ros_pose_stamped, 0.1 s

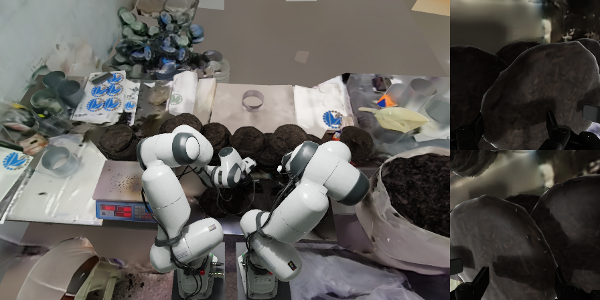R 326 -271 136, 0 48 -88, -25 -85 -46, 80. L 349 -143 134, -17 -43 -89, -11 -89 45, 77. Camera -189 16 1408, 53 -1 -85, -1 -100 0
right_pose: {position: {x: 0.3257, y: -0.2707, z: 0.1359}, orientation: {x: -0.962, y: 0.122, z: 0.032, w: 0.243}}
right_gripper: {position: 0.0797}
left_pose: {position: {x: 0.3490, y: -0.1429, z: 0.1336}, orientation: {x: 0.969, y: -0.076, z: -0.071, w: 0.225}}
left_gripper: {position: 0.0767}

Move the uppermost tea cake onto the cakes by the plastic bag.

right_pose: {position: {x: 0.3211, y: -0.2431, z: 0.1168}, orientation: {x: -0.956, y: 0.099, z: 0.053, w: 0.272}}
right_gripper: {position: 0.0791}
left_pose: {position: {x: 0.3430, y: -0.1765, z: 0.1233}, orientation: {x: 0.962, y: -0.079, z: -0.078, w: 0.248}}
left_gripper: {position: 0.0765}
